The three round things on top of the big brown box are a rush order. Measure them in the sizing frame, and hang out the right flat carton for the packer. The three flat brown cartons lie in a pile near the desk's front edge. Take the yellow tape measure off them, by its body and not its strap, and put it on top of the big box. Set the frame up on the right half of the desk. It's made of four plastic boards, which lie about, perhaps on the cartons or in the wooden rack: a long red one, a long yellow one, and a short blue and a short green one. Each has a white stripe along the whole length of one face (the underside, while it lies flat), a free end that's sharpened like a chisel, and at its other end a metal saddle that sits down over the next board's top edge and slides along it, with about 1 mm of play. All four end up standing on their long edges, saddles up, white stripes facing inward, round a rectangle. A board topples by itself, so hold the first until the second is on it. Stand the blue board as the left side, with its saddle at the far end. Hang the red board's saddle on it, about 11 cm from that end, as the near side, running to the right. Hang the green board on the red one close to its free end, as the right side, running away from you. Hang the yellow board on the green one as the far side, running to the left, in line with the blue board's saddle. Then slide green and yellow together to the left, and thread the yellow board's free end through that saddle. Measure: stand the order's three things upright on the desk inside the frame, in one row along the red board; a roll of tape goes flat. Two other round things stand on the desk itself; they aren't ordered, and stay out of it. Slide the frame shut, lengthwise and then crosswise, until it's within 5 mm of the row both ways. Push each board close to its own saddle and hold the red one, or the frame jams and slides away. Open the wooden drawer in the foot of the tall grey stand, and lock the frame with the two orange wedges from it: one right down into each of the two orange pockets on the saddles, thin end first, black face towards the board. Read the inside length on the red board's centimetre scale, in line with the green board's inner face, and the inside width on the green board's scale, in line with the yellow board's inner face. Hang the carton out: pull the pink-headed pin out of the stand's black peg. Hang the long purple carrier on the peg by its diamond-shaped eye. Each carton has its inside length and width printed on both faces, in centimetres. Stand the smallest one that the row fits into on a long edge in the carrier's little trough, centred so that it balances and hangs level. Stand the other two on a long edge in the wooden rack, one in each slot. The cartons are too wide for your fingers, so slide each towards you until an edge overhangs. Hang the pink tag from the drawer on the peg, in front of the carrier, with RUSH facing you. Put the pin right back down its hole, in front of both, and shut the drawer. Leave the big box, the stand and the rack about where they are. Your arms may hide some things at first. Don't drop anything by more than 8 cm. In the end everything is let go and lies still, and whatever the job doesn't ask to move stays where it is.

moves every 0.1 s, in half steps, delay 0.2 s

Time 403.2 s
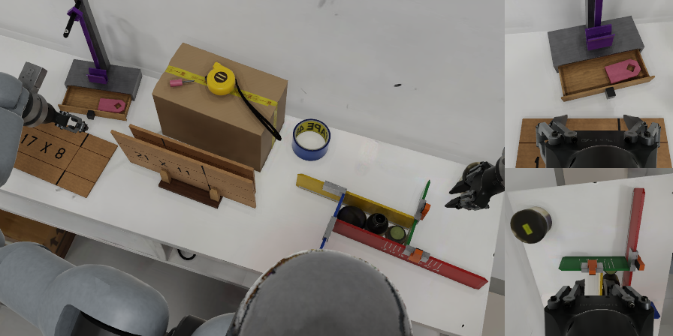C564 R606788373469594513460500408030e638657294 L396819439516592537592499461090e396716329

L498526511
L501534508
L499530506
L496522503
L498518500
L493510483500496500500
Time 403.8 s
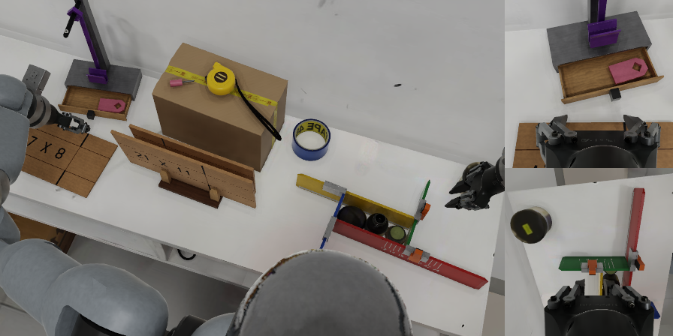C564 R606788373469594513460500408030e638657294 L395825441516591537592500461090e399719331

L489504469
L483502458498496500500
L488500461500496500500
L490502461500496500500e469466473
L489502459498496500500e472462478
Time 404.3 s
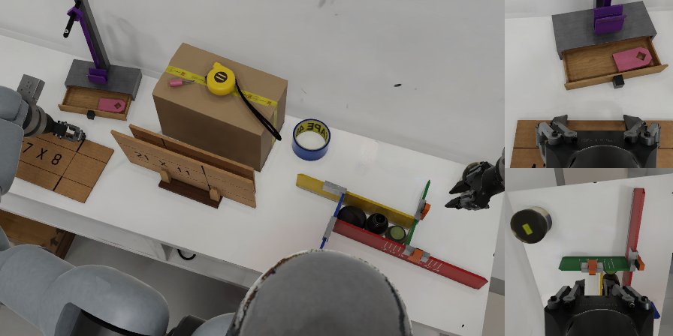C564 R606788373469594513460500408030e638657294 L392826436515591538593499464090e396718327

L485504458
L487506458498498500500
L487504460500496500500
L487502460500496502500
L495504468
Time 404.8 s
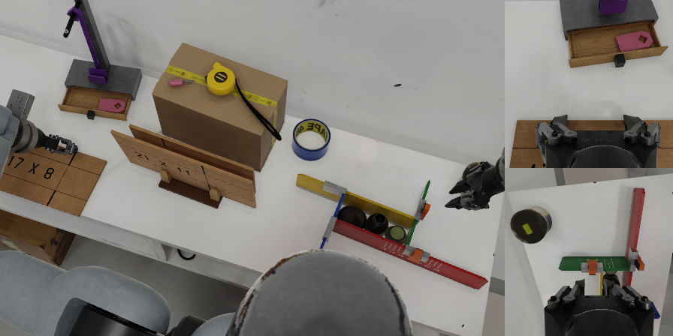C564 R606788373469594513460500408030e638657294 L388826427514591539595499469090e390710321

L501502480
L502476498509502503460
L499450506519504505460
L503460508528510508460
L508486501532512509463
